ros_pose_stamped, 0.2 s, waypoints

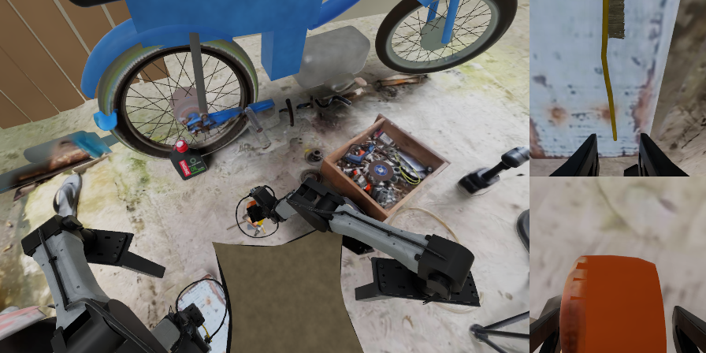R 296 37 29, 29 49 -83, 61 -76 -23, 77. L -146 189 128, 8 8 -99, -73 68 -1, 31. Camera -100 -76 1030, 49 8 -87, 11 -99 -3
right_pose: {position: {x: 0.2958, y: 0.0370, z: 0.0289}, orientation: {x: -0.911, y: -0.287, z: -0.220, w: 0.197}}
right_gripper: {position: 0.0766}
left_pose: {position: {x: -0.1461, y: 0.1892, z: 0.1282}, orientation: {x: -0.397, y: 0.916, z: 0.020, w: 0.054}}
left_gripper: {position: 0.0306}

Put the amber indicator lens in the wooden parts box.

right_pose: {position: {x: 0.2994, y: 0.0437, z: 0.0348}, orientation: {x: -0.908, y: -0.288, z: -0.222, w: 0.210}}
right_gripper: {position: 0.0678}
left_pose: {position: {x: -0.1426, y: 0.1949, z: 0.1292}, orientation: {x: -0.404, y: 0.912, z: 0.030, w: 0.060}}
left_gripper: {position: 0.0312}
